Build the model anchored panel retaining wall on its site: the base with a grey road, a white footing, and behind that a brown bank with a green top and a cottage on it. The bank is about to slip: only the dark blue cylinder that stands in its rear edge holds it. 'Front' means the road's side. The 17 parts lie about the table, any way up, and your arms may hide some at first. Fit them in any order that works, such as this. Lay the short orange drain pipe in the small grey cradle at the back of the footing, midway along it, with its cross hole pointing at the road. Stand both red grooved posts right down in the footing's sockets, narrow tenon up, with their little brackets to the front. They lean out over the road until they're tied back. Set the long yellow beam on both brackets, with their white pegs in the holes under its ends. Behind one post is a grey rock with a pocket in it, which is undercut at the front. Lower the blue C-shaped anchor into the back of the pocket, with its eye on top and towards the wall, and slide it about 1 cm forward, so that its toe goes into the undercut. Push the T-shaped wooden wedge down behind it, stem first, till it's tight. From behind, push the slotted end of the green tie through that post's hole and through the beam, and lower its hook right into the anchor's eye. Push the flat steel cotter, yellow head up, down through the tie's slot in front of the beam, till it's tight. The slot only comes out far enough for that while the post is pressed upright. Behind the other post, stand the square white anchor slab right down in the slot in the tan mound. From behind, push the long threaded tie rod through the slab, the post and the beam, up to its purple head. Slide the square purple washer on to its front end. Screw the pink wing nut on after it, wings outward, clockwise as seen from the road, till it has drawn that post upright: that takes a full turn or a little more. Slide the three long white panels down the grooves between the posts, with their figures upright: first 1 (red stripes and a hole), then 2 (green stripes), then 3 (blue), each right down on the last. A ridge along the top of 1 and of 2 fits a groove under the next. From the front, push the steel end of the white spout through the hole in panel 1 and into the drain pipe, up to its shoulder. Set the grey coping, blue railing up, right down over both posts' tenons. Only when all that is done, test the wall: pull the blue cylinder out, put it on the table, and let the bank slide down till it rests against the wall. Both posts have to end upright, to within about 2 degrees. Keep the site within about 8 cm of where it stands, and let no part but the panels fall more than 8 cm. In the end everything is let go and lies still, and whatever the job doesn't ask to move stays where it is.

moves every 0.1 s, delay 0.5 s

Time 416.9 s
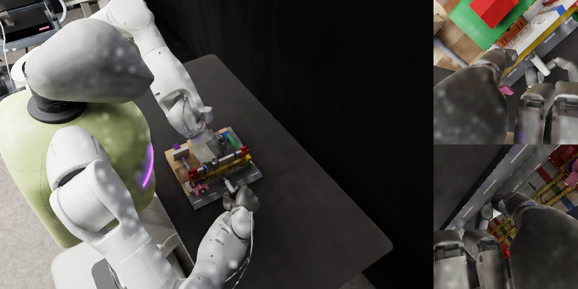C553 R515745386469571564411502454013e482676279 L499719402536585538552516416021e438622459

R498500503502499500490
R499500503
R499500504
R499499503
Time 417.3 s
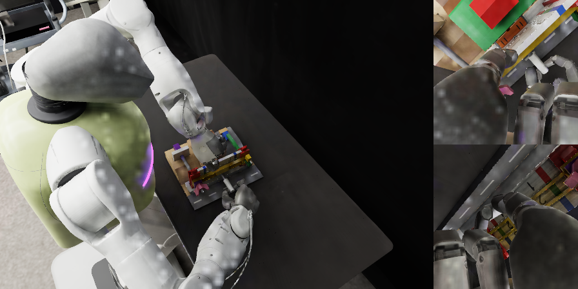C553 R514746387469570564411503454013e482677280 L499719402536585538552516416021e438622459

R499499503
R499500503
R499500502
R499500503
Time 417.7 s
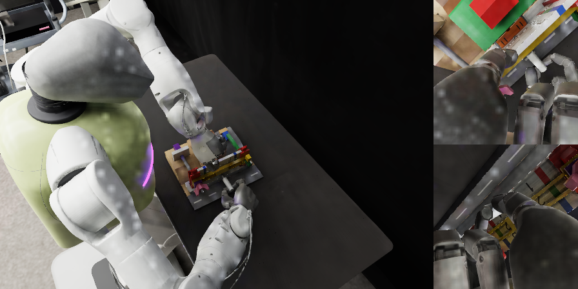C553 R513746388468569565412504453013e482677281 L499719402536585538552516416021e438622459

R498499504
R499499503
R499500502
R498500503
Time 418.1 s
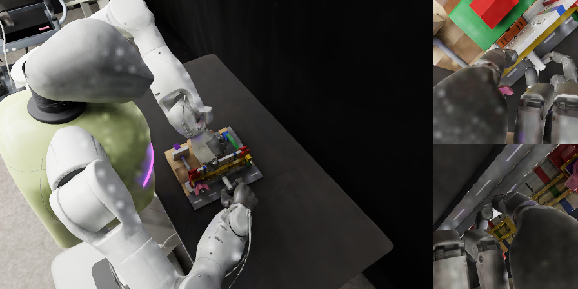C553 R513746389468569565412504453013e482678281 L499719402536585538552516416021e438622459

R498500504
R499499503
R499499503
R499500503
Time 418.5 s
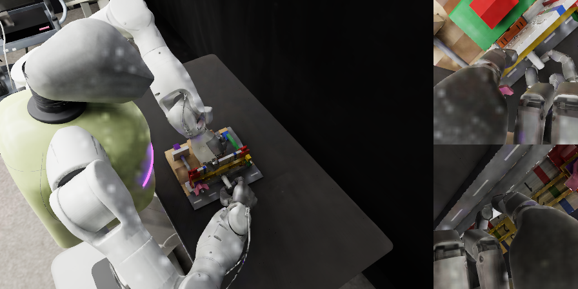C553 R512746390468569565412504453013e482678281 L499719402536585538552516416021e438622459

R498500504
R499500503
R499499503
R499499503
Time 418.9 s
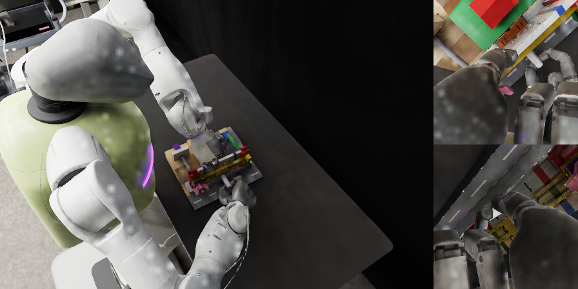C553 R511746391468569565412504453013e482679282 L499719402536585538552516416021e438622459

R498500504
R499500503
R499499503
R498500503
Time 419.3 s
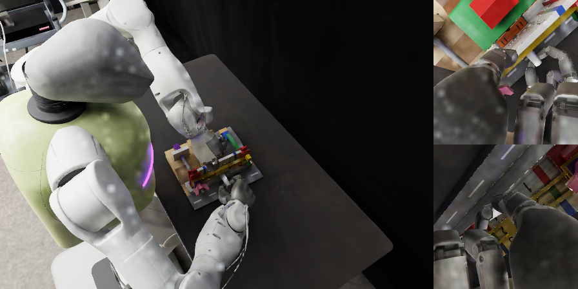C553 R511746393468569565412504453013e482679282 L499719402536585538552516416021e438622459

R498500504
R499500502
R499499502
R499499502
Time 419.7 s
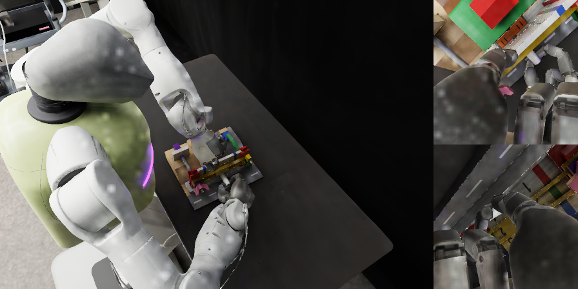C553 R510746394468569565412504453013e482680283 L499719402536585538552516416021e438622459

R499500502
R499500503
R499500503
R499500502
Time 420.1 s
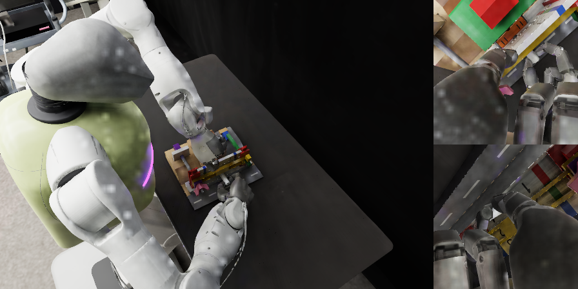C553 R510746395468569565412504453013e482680283 L499719402536585538552516416021e438622459

R499500502
R499500503
R499500502
R500500500
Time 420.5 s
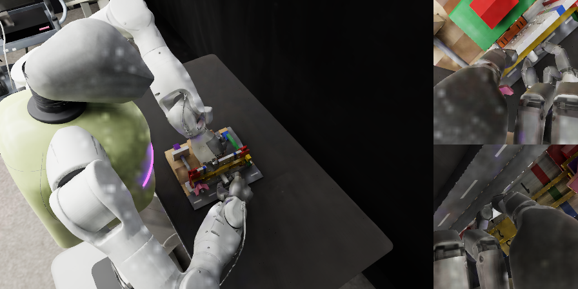C553 R509746395468569565412504453013e482681284 L499719402536585538552516416021e438622459

hold
hold
hold
R500500501500500500514
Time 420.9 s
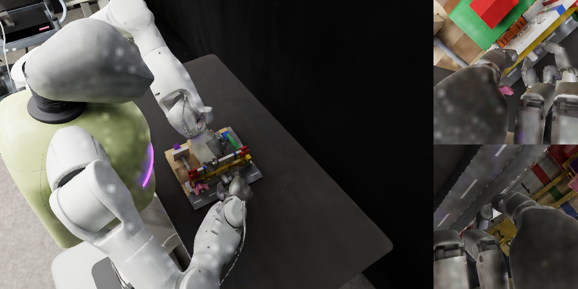C553 R509746396469569565412504453013e483681284 L499719402536585538552516416021e438622459

R500500501500500500508
R499500500500500500505
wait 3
R502501499500500500510
R502501498500500500510
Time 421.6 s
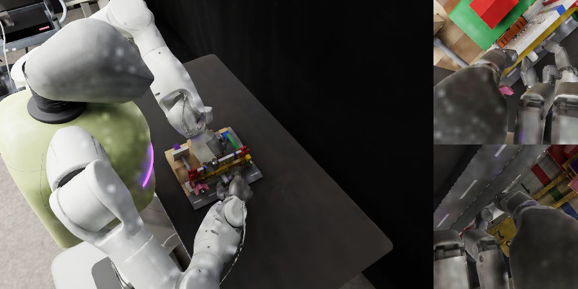C553 R509746396468569565412504453018e483681284 L499719402536585538552516416021e438622459

R502492497500500500506
R502483497
R502480497
R502480497
R502488498
R501497499
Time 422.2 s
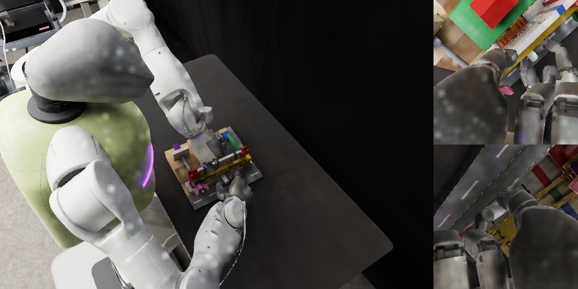C553 R509745395468569565412504453026e483680284 L499719402536585538552516416021e438622459

hold
hold
L486485511
L471470522
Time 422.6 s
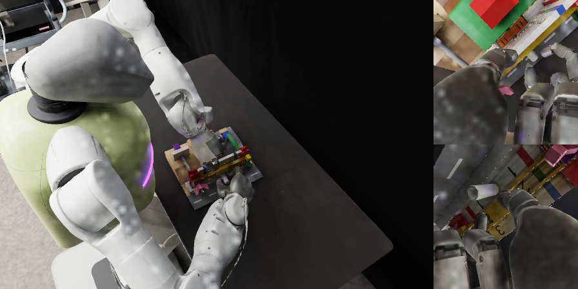C553 R510738394468569565412504453026e483676281 L499719402536585538552516416021e438621460

L469464527
L468464526
L468465526
L468465526
L482479515
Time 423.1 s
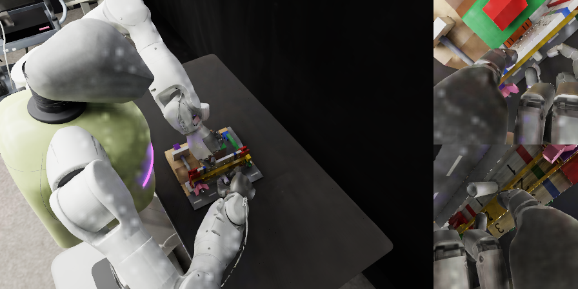C553 R510737394468569565412504453026e483676280 L494714404536585538551516416021e434618463

L497494504
hold
hold
L500500501499500500500e499501502
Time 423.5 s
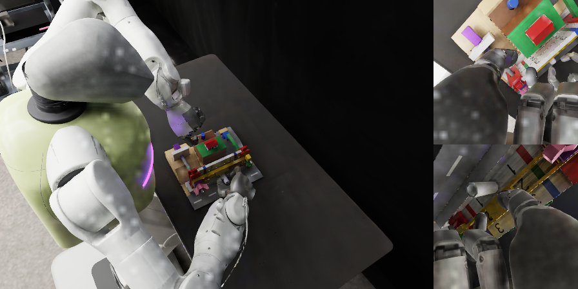C553 R510737394468569565412504453026e483676280 L480700415535585538552516416021e416609473

L500502503497498499500e495506506
L501505507493495499500e490512511
L500507510490492498500e484518516
L499509514487489498500e478524519
L497513517485487498500e472529521
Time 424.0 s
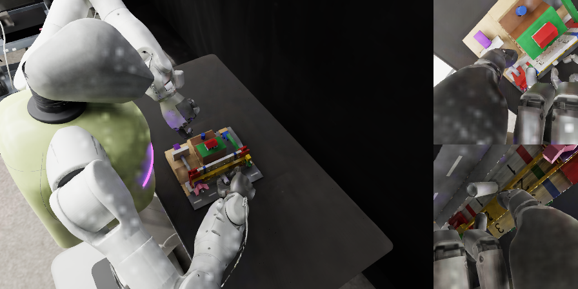C553 R510737394468569565412504453026e483676280 L477696418536585538552516416021e409607476

L496516521484484497500e466533520
L492519525483481497500e460535517
L487522529482479497500e453536513
L482525531482477497500e448536508
